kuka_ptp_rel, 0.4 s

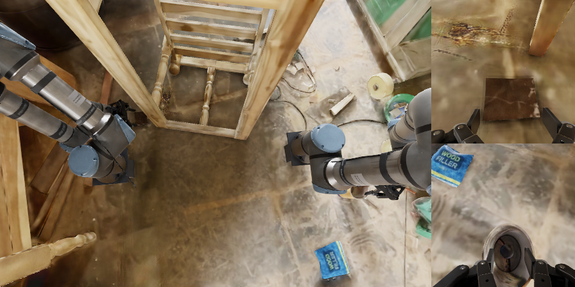R joints -183 -99 -143 -49 75 146, -216 -703 153, -23 35 -91, 84 55 0, 47. L joints -46 -137 -156 1 65 133, 285 394 23, 5 -53 -85, -100 -9 0, 87. Camera -151 -25 1229, 20 -1 -98, -10 -100 -1

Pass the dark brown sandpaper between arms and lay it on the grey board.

L: PTP_REL {A1 -0.11, A2 -0.48, A3 0.05, A4 0.47, A5 -0.04, A6 -0.11}
L: GRIP(87.6)
